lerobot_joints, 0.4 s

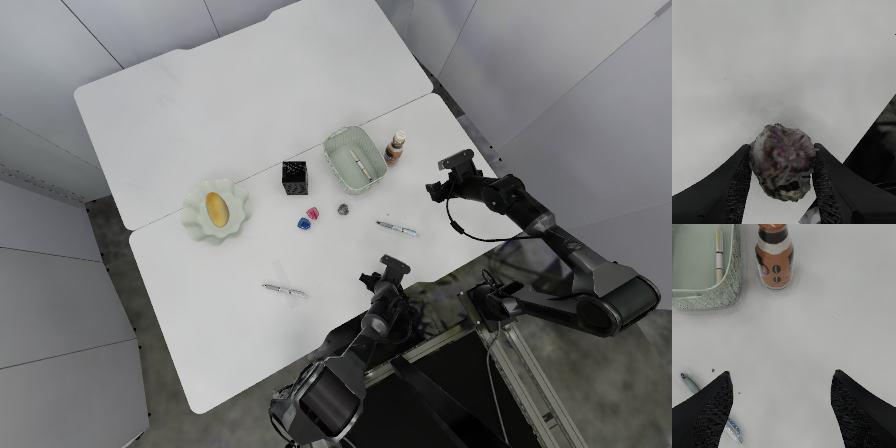R joints 2 81 -54 0 36 0, 349 -296 188, 52 1 -85, 4 -100 1, 65. L joints -68 112 -63 12 32 -25, 172 -50 46, 16 -21 -97, -78 -62 0, 38. Camera 204 111 924, 21 -12 -97, -43 -90 2
{"right_j1.pos": 1.8, "right_j2.pos": 81.1, "right_j3.pos": -53.8, "right_j4.pos": -0.3, "right_j5.pos": 36.2, "right_j6.pos": -0.4, "right_grip.pos": 66, "left_j1.pos": -68.2, "left_j2.pos": 111.6, "left_j3.pos": -63.5, "left_j4.pos": 11.6, "left_j5.pos": 31.6, "left_j6.pos": -24.6, "left_grip.pos": 39}

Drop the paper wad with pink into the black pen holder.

{"right_j1.pos": 1.8, "right_j2.pos": 81.1, "right_j3.pos": -53.8, "right_j4.pos": -0.3, "right_j5.pos": 36.4, "right_j6.pos": -0.4, "right_grip.pos": 67, "left_j1.pos": -68.5, "left_j2.pos": 109.2, "left_j3.pos": -64.9, "left_j4.pos": 10.3, "left_j5.pos": 35.8, "left_j6.pos": -23.1, "left_grip.pos": 0}
